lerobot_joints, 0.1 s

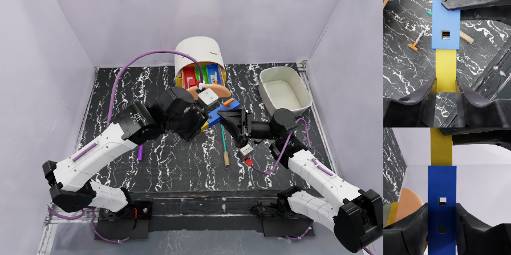R joints 25 57 33 27 -59 -87, 233 -53 306, 10 100 1, 0 -1 100, 32. L joints -58 78 95 -59 -5 -2, 190 26 320, 47 -58 -67, -80 -60 -3, 24. Camera -178 25 951, 50 2 -86, 0 -100 -3
{"right_j1.pos": 24.8, "right_j2.pos": 56.8, "right_j3.pos": 33.0, "right_j4.pos": 27.1, "right_j5.pos": -59.1, "right_j6.pos": -86.7, "right_grip.pos": 35, "left_j1.pos": -58.4, "left_j2.pos": 78.3, "left_j3.pos": 95.4, "left_j4.pos": -59.4, "left_j5.pos": -5.4, "left_j6.pos": -2.2, "left_grip.pos": 27}

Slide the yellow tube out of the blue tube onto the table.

{"right_j1.pos": 24.1, "right_j2.pos": 56.8, "right_j3.pos": 33.3, "right_j4.pos": 28.2, "right_j5.pos": -55.6, "right_j6.pos": -86.4, "right_grip.pos": 0, "left_j1.pos": -59.0, "left_j2.pos": 75.3, "left_j3.pos": 93.3, "left_j4.pos": -64.5, "left_j5.pos": -5.7, "left_j6.pos": -2.6, "left_grip.pos": 0}
